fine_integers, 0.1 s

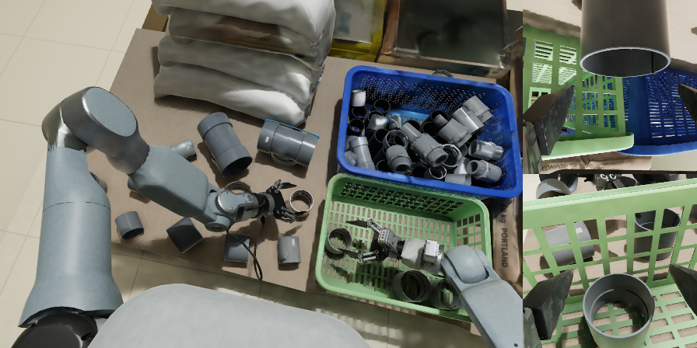R 320 -204 107, 17 89 -43, 98 -19 0, 81. L 412 -69 86, 41 -71 -58, 86 50 0, 84. Camera 107 -6 1026, 36 7 -93, 18 -98 0
32013,-20434,10719,-16953,-13964,-10741,8109,41187,-6875,8562,11196,19488,-5797,8426

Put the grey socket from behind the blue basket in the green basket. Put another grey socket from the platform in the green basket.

31459,-17840,16265,-16815,-14223,-10552,7198,39110,-2555,8850,10686,20765,-5055,7932
